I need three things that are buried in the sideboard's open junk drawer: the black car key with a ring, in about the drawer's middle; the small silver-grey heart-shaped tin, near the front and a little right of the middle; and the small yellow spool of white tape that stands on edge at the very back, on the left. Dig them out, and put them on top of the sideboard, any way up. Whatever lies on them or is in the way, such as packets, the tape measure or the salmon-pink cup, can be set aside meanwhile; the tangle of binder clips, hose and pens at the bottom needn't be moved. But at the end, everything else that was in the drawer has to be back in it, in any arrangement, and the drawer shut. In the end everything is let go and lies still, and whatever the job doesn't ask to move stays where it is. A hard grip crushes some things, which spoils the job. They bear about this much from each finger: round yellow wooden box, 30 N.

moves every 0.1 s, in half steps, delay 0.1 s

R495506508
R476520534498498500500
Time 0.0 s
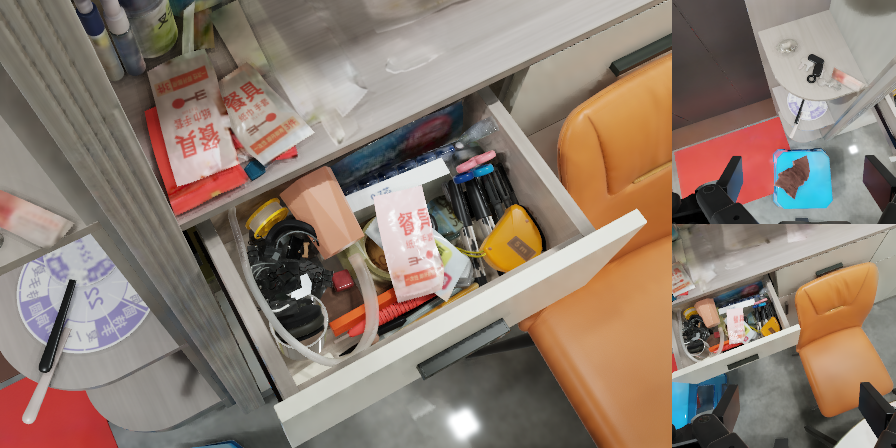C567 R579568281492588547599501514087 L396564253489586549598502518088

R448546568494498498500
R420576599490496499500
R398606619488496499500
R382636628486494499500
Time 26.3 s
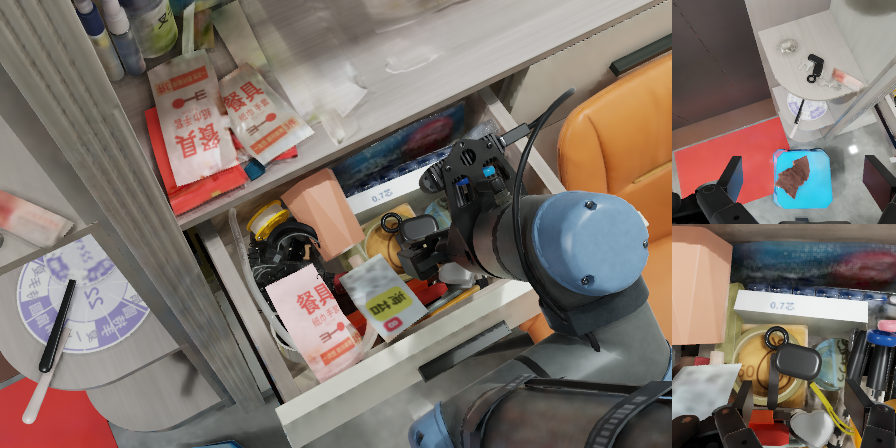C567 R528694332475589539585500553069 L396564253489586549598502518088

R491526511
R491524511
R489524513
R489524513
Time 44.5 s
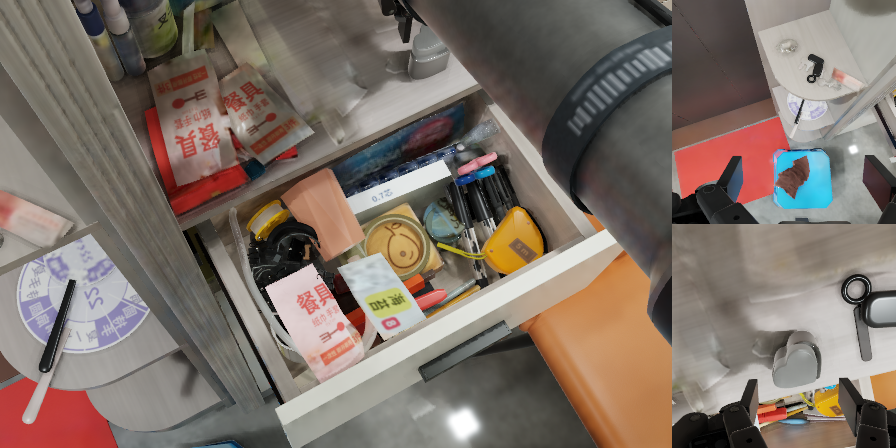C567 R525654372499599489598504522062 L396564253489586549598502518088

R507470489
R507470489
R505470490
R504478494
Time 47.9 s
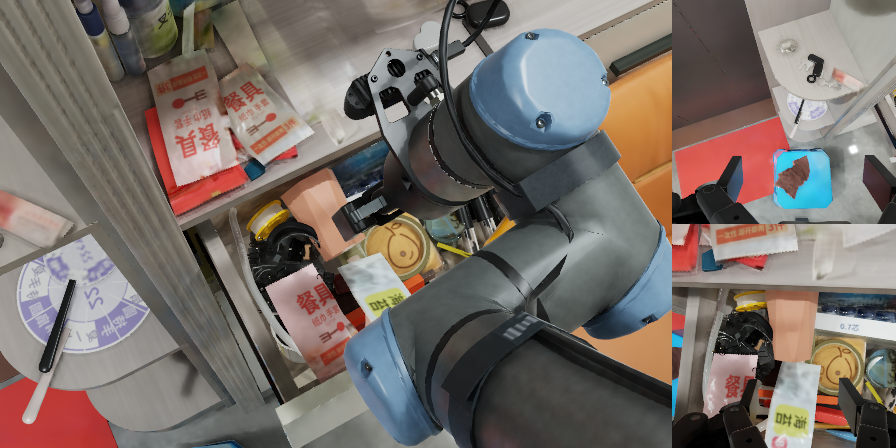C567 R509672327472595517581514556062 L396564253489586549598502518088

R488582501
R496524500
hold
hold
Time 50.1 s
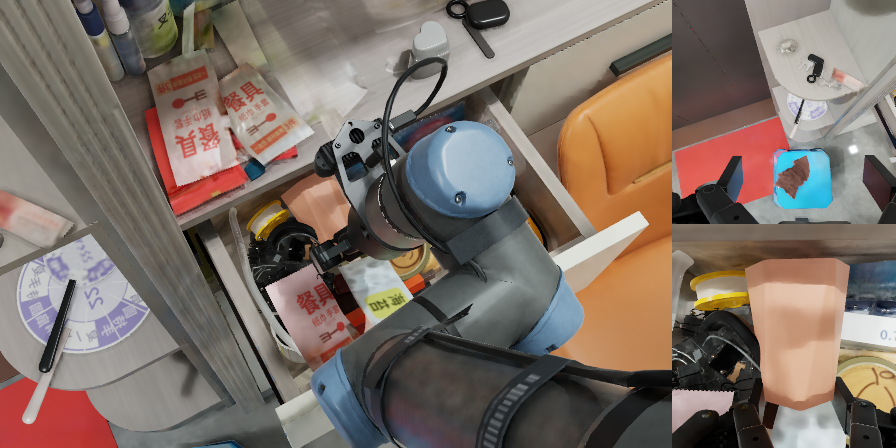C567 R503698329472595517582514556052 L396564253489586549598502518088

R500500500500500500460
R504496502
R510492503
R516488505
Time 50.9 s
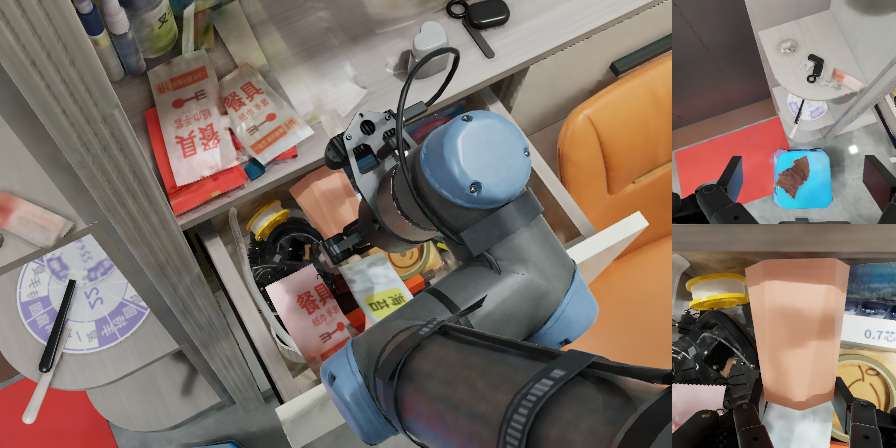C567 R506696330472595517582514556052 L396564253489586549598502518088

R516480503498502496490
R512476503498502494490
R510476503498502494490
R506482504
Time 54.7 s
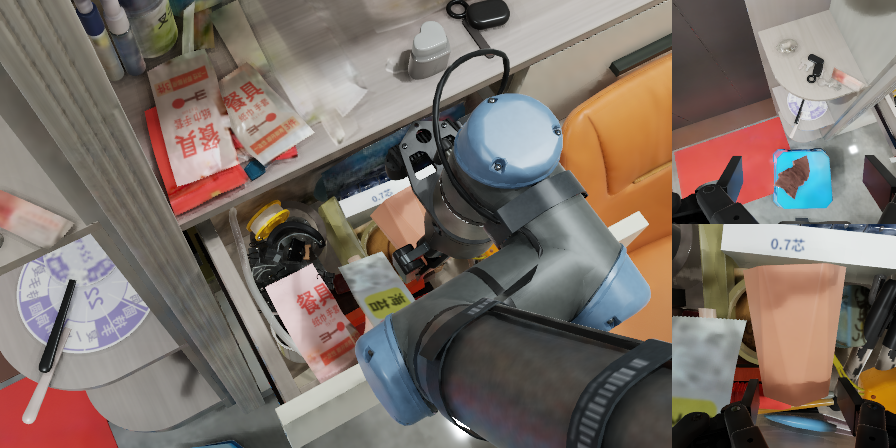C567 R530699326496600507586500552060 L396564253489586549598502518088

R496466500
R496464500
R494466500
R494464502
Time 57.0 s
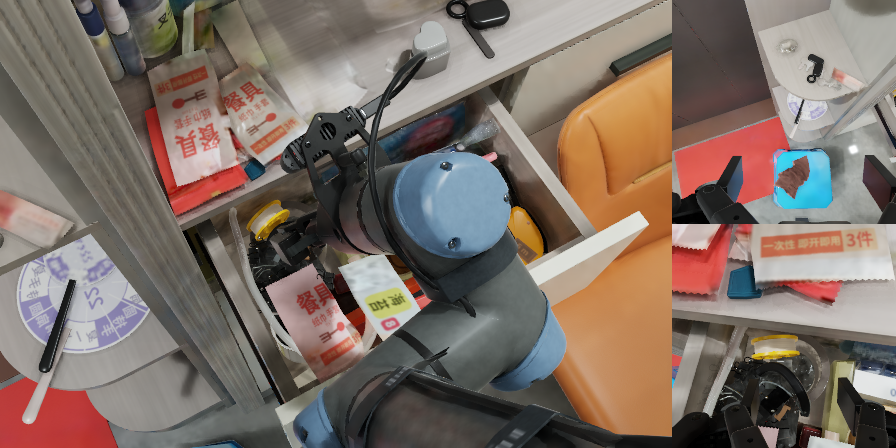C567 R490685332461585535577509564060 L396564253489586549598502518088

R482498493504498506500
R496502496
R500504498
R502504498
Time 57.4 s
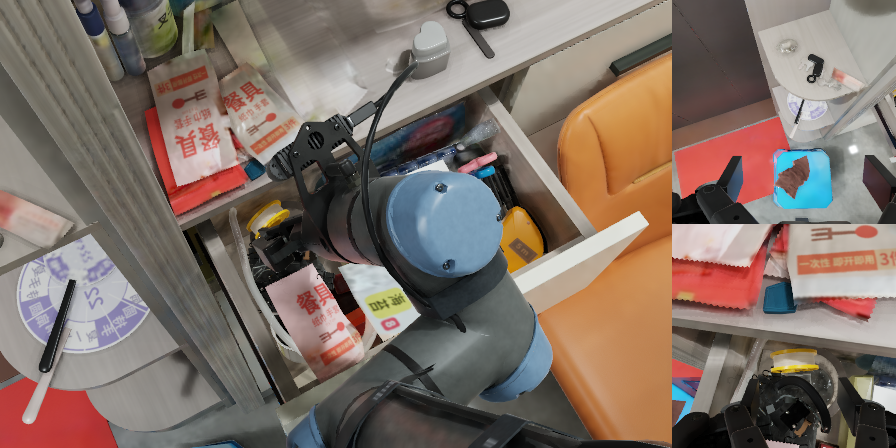C567 R486684332457582537575510565060 L396564253489586549598502518088

R502504498
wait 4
R496508504
R491516509
R487522513
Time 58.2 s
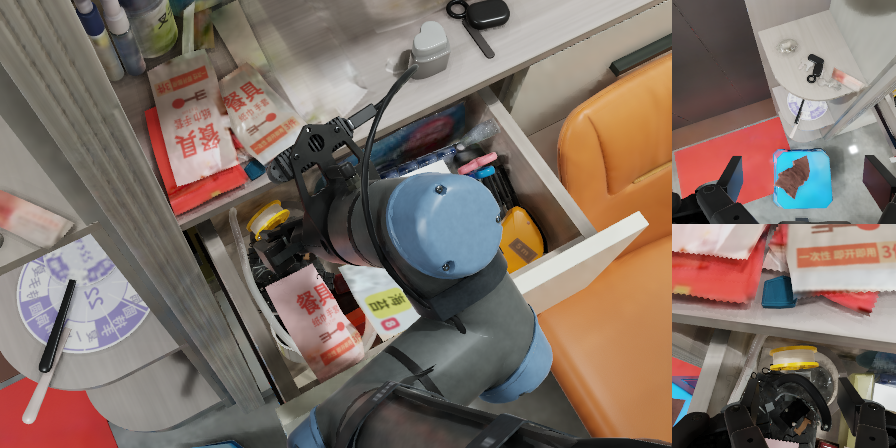C567 R486686332457583537575510565060 L396564253489586549598502518088

R485522511
R485522511
R483522511
R485522513
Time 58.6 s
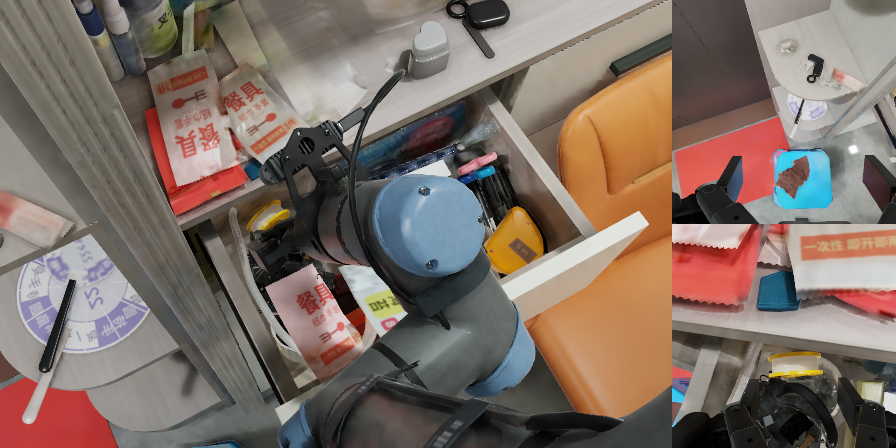C567 R484690333457583537575510565060 L396564253489586549598502518088

R485522513
R487522513
R485522511
R487518509
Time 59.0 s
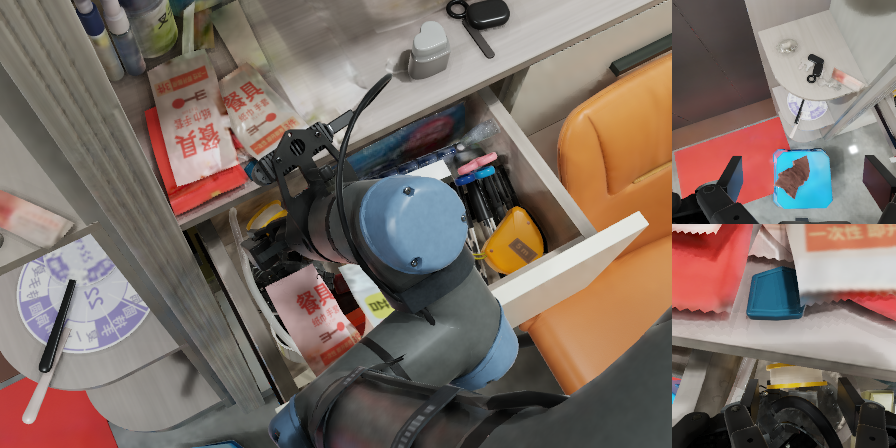C567 R482695335457583537575510565060 L396564253489586549598502518088

R489514509
R491512509
R491512509
R492506507
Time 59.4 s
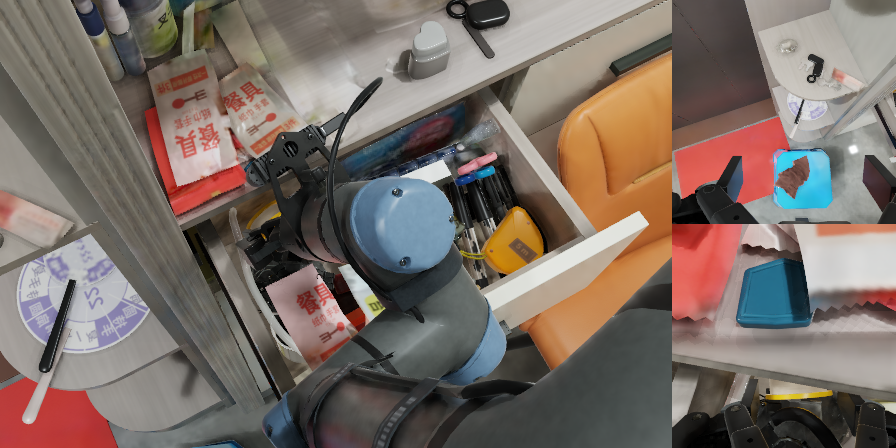C567 R480698337457583537575510565061 L396564253489586549598502518088

R496502502
R500502498500500500460
R500500498500500500460
R500500498500500500460
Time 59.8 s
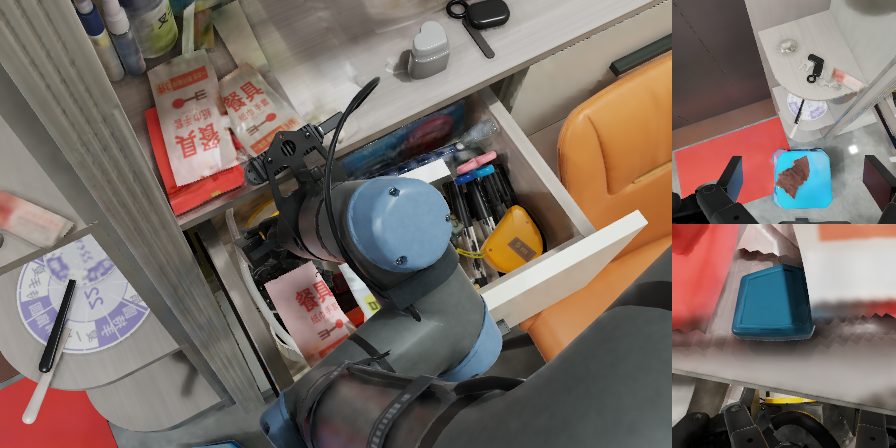C567 R480698338457582537575510565055 L396564253489586549598502518088

R500502498498500500460
R500494498502500504460
R500484498509500507460
R500474498513502509490
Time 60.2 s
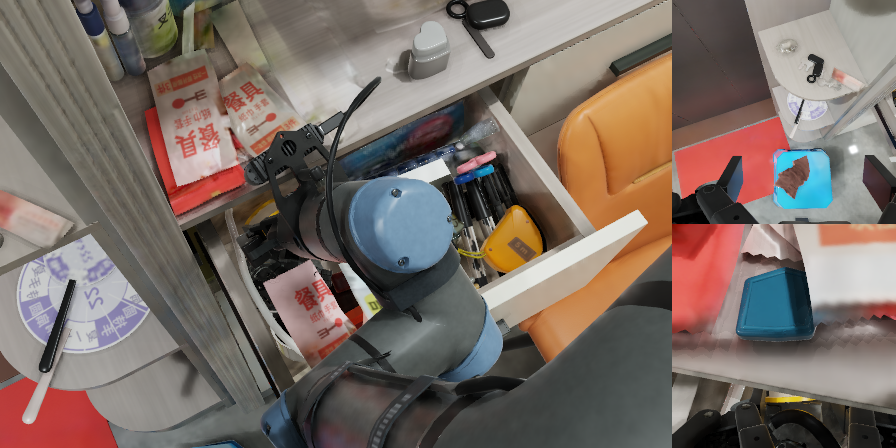C567 R479697337456581538575511565050 L396564253489586549598502518088

R500470500513502509490
R500468498511502509490
R500464498509502509490
R502464494509502507490
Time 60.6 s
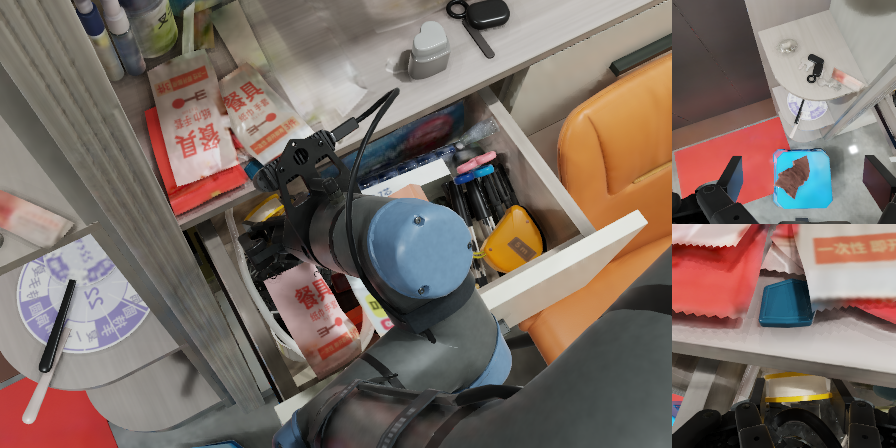C567 R480692337452576544575510565050 L396564253489586549598502518088

R501464492509502507490
R507466489506500506490
R509470487504500506490
R513474483
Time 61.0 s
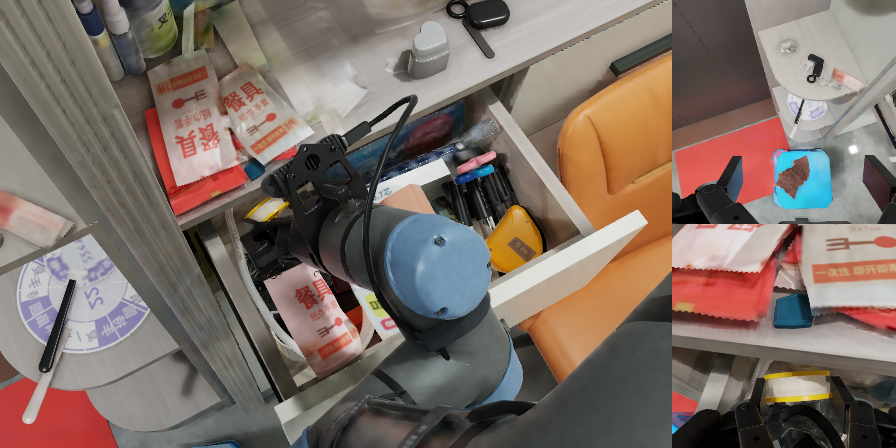C567 R481687335449572547575510565050 L396564253489586549598502518088

R515478483500500500490
R511484489
R511484489
R513482487498500498490
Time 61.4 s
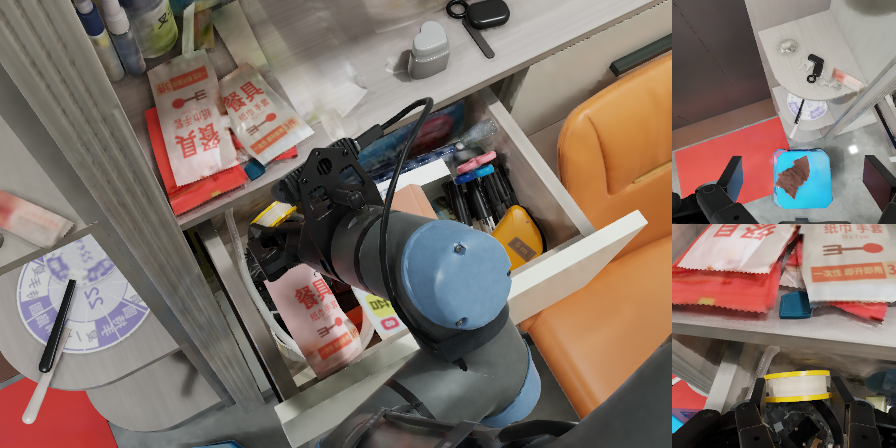C567 R483684332449572547575510565050 L396564253489586549598502518088

R517476483496500496490
R517476483496500496490
R517476483496500496490
R517476483496500496490
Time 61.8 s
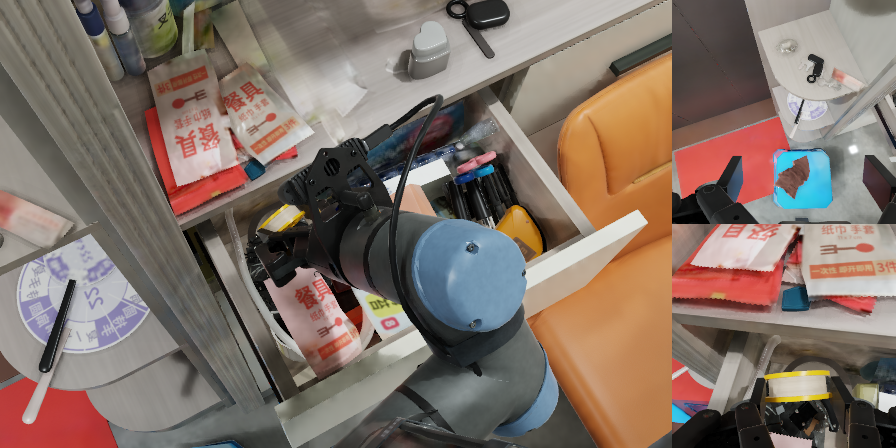C567 R486680329450574545575510565050 L396564253489586549598502518088

R517474485
R519476485496500496490
R511484491
R506492496
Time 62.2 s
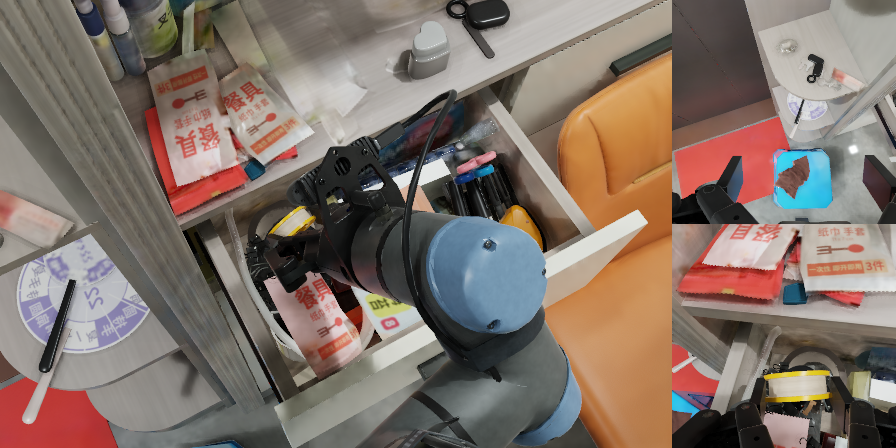C567 R489677326452576544575510565050 L396564253489586549598502518088

hold
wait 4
R502490504
R511474513498502496490
R524450524495504492490
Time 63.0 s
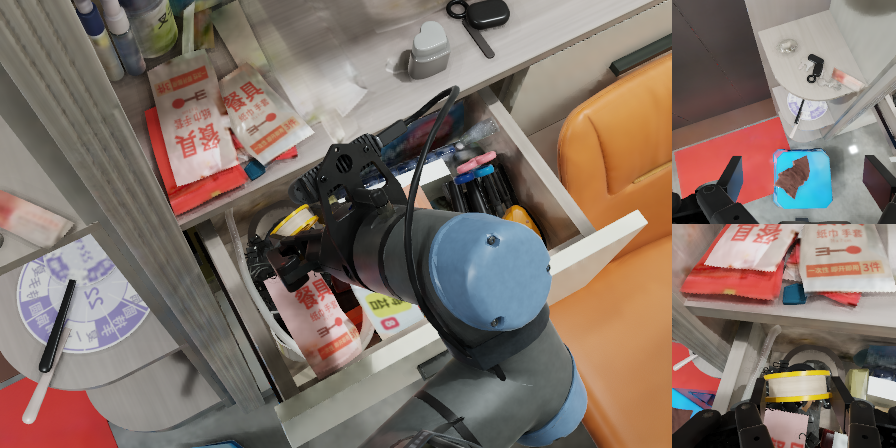C567 R489675326452577543575510565050 L396564253489586549598502518088

R536426532495506488490
R546410531495506488490
R554404526493506488490
R555408518493504488490
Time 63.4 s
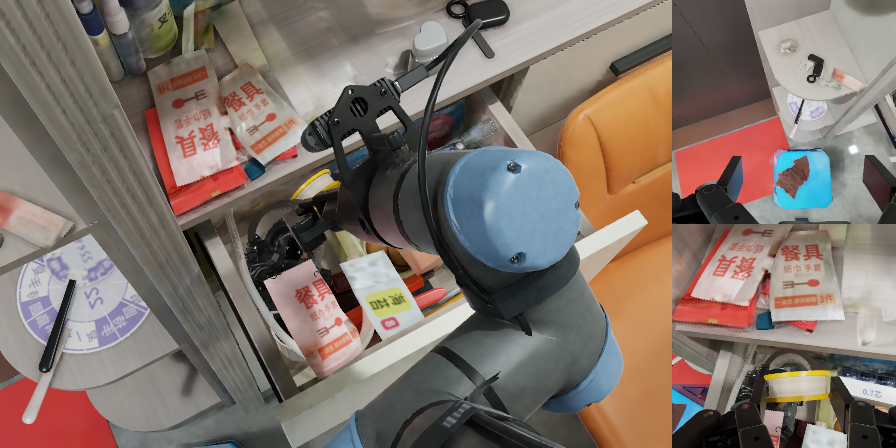C567 R496662331459581542578507562050 L396564253489586549598502518088

R549422511493504490490
R532448506496502494490
R514476505
R502494502
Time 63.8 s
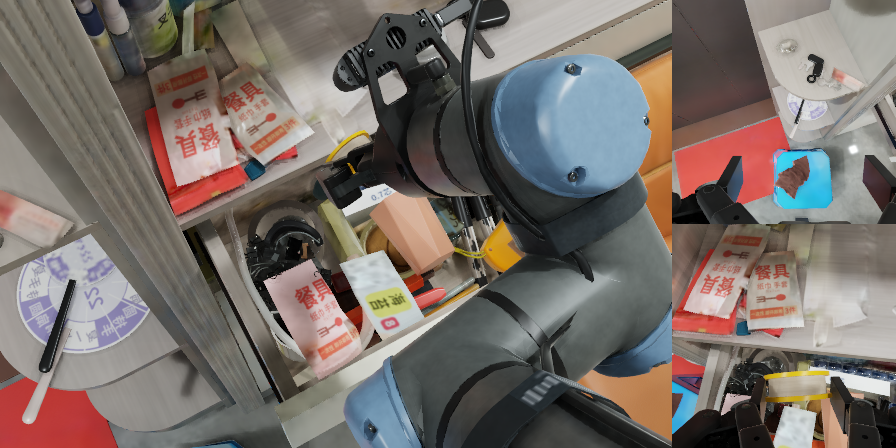C567 R504650333464585539580506560050 L396564253489586549598502518088

hold
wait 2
R497504520500502498490
R493516569500504494490
R490536627497506488490
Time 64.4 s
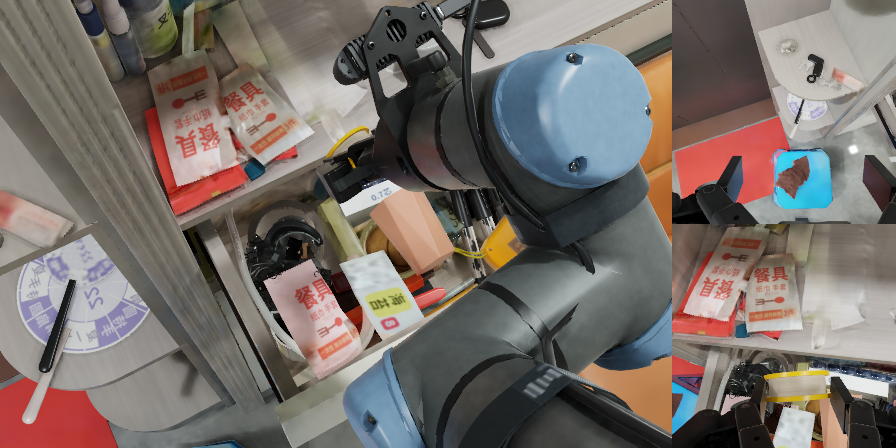C567 R504650335465585540580505560050 L396564253489586549598502518088

R493552661495506486490
R500556652493506486490
R505544608495506492490
R507524550
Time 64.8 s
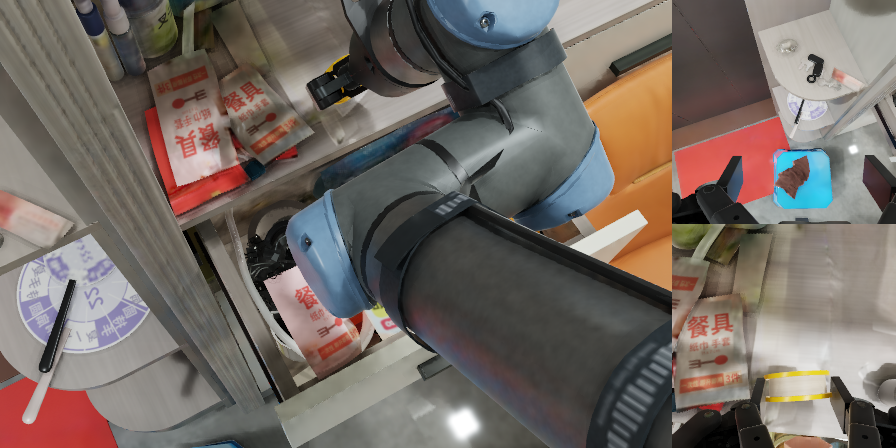C567 R502657361473588538582501557050 L396564253489586549598502518088

R505510512
hold
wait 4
R502508500
R500512500
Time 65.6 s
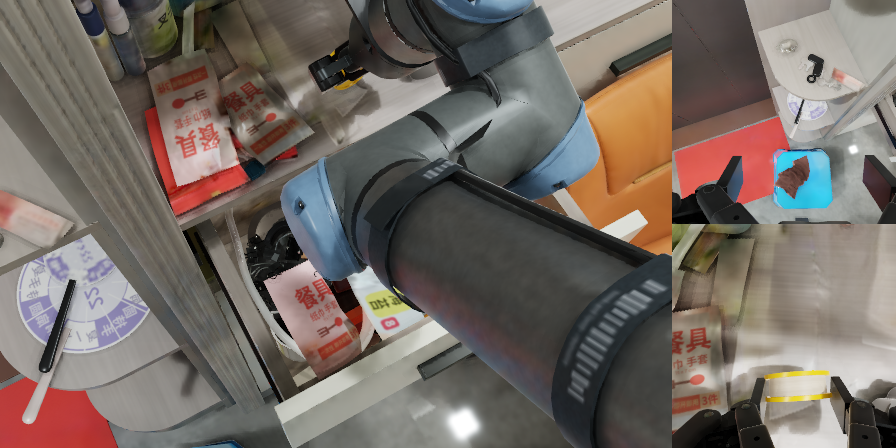C567 R503660365474589538583500556050 L396564253489586549598502518088

R500516500
R500516500
R500510500
R500506500
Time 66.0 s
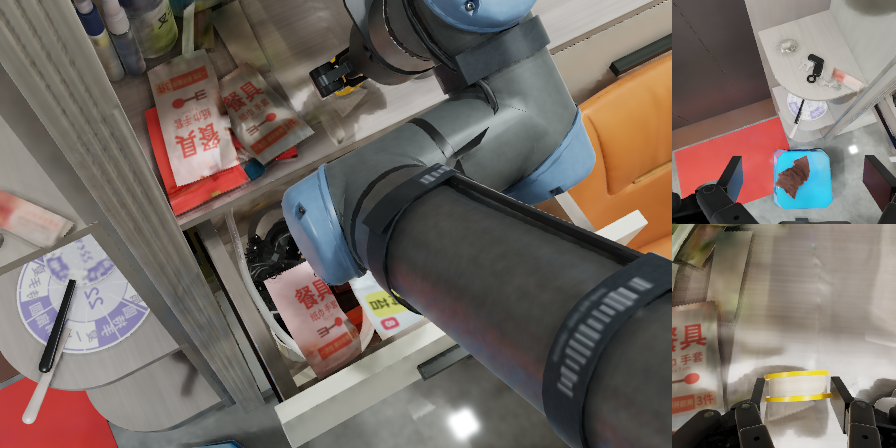C567 R503662365474589538583500556050 L396564253489586549598502518088

R500500500500500500524
R498498500500500500524
R498498500500500500524
R498498500500500500520
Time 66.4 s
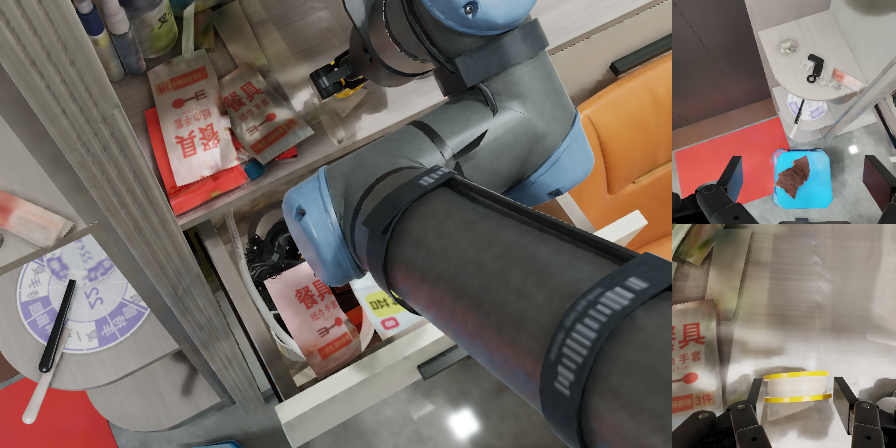C567 R503663365474589538583500556061 L396564253489586549598502518088

R500488496502500500506
R504480494
R505474490
R503474490
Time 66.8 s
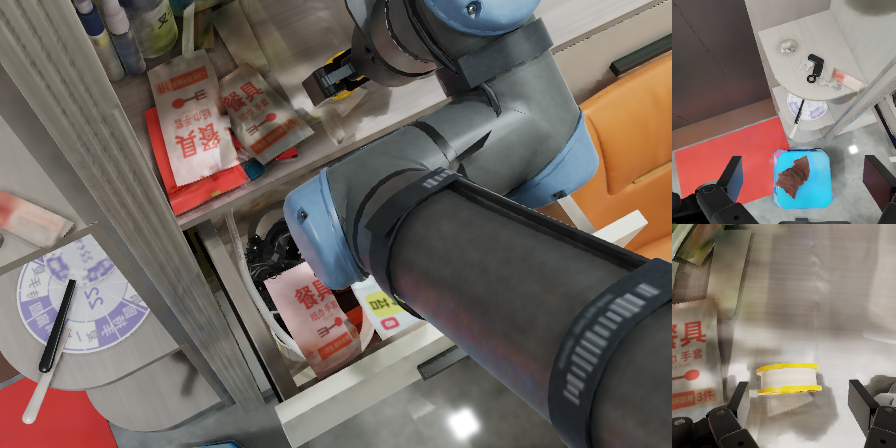C567 R504661364475589539583500555074 L396564253489586549598502518088

R505474488
R503474488
R503474488
R503476488
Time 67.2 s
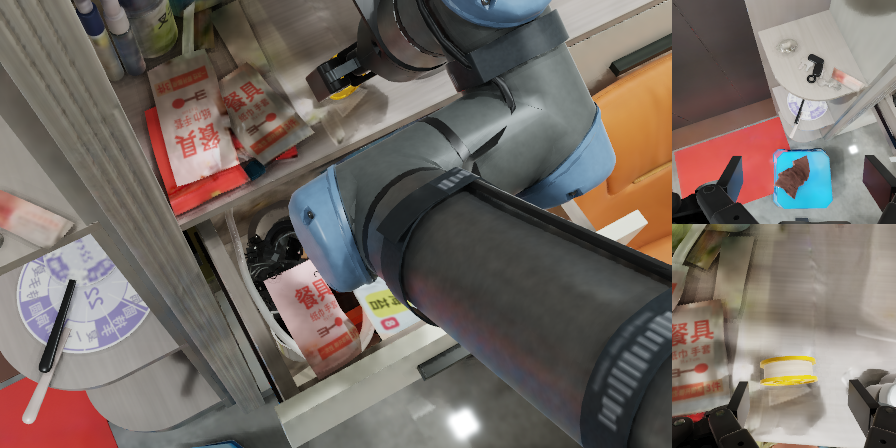C567 R505656362474589539583500555074 L396564253489586549598502518088

R503484490
R500492494
hold
R498496498
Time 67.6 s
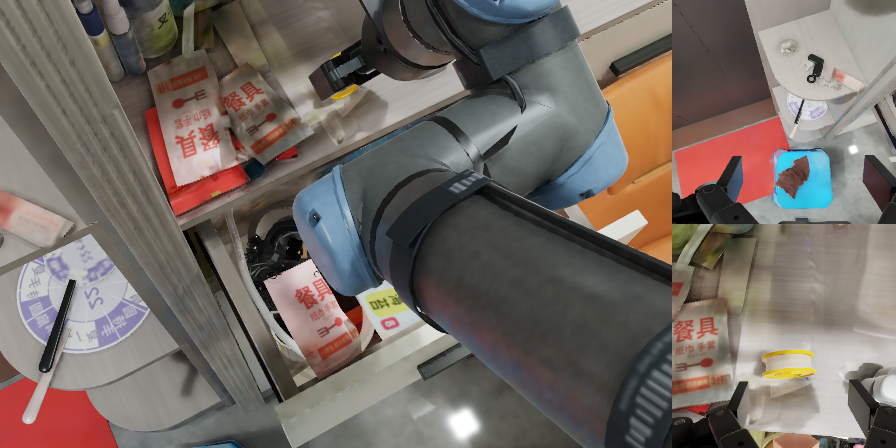C567 R506654361474589539583500555074 L396564253489586549598502518088

R498496500
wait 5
R509502489498500500500
R539510457494502496500
R580522412490504495500
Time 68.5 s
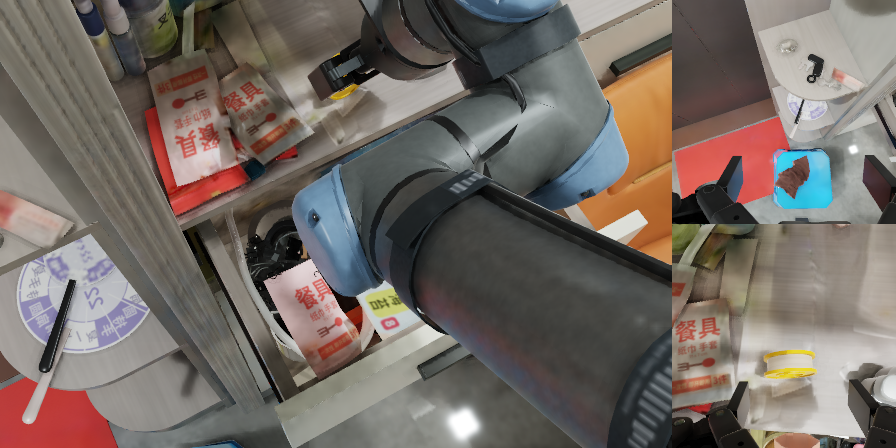C567 R506654360475589538583500555074 L396564253489586549598502518088

R622534372487506491500
R644540342485508491500
R652544321483508489500
R650544314483508491500
